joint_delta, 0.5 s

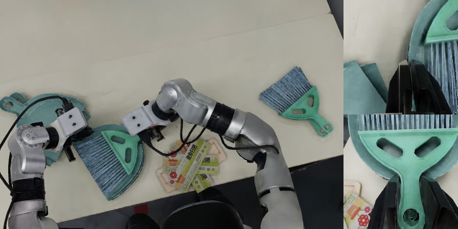R joints -79 -21 59 27 21 25 71, 286 74 79, -26 61 -75, 93 36 -3, 24. L joints -54 64 -43 29 -29 8 -74, 331 189 65, 15 -65 -75, -97 -24 1, 3. Camera 88 38 937, 26 -6 -96, -23 -97 0

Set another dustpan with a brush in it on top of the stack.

R504501504508495493500515 L500500500500500500500497
